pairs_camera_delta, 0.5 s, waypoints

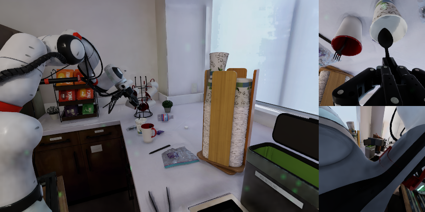R -139 15 1108, 56 81 20, 6 -27 96, 9. Camera 512, -4 -96 -27

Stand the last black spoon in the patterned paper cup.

position x=+7 y=+85 z=+31 rotation rx=+0.0 ry=+1.9 rz=-1.1 grip=-9
